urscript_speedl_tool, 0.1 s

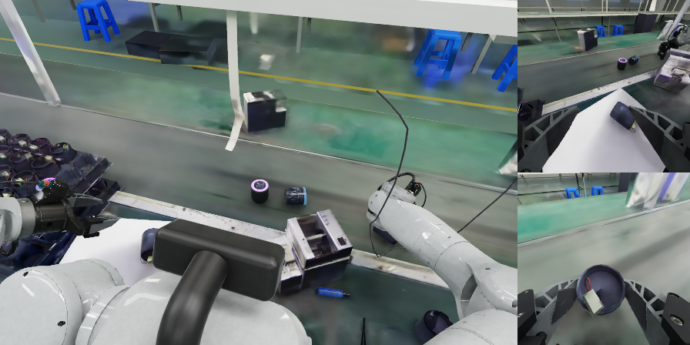R 450 725 614, 57 64 52, 68 0 -74, 62. L -363 567 478, 54 58 61, 76 -2 -65, 79. Camera 774, 0 68 73, 100 0 0

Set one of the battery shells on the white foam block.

speedl(in_tool([0.021, 0.002, -0.002, -0.01, 0.05, 0.01]), a=5) # right
rq_move(188) # right
speedl(in_tool([0.000, 0.000, 0.000, 0.00, 0.00, 0.00]), a=5) # left
rq_move(0) # left
